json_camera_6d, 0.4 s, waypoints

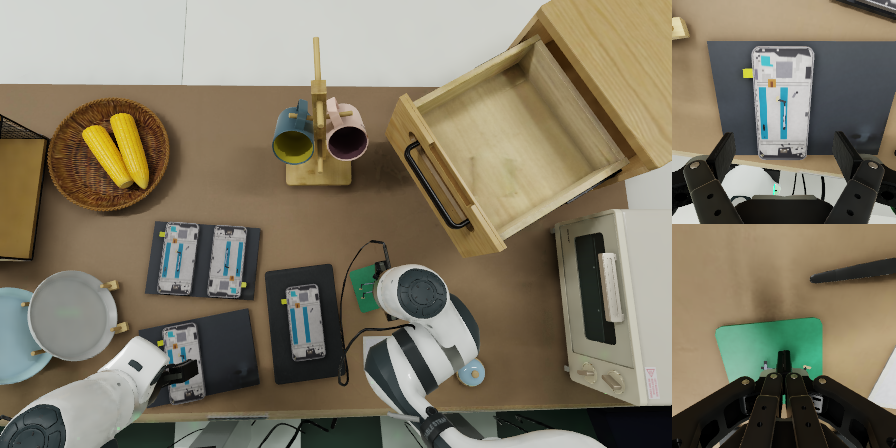R 105 153 848, -4 16 99, 20 97 -15, 2. L -333 288 726, -3 16 99, 98 -19 6, 88. Camera 873, 3 -16 -99
{"right": {"position": [0.105, 0.153, 0.848], "rotation": [0.979, -0.190, 0.070, 0.198, 0.968, -0.153], "gripper": 0.002}, "left": {"position": [-0.333, 0.288, 0.726], "rotation": [-0.194, -0.970, 0.149, 0.980, -0.188, 0.059], "gripper": 0.088}}

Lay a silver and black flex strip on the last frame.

{"right": {"position": [0.105, 0.150, 0.817], "rotation": [0.967, -0.241, 0.078, 0.251, 0.957, -0.149], "gripper": 0.000}, "left": {"position": [-0.333, 0.288, 0.726], "rotation": [-0.195, -0.970, 0.149, 0.980, -0.188, 0.059], "gripper": 0.088}}
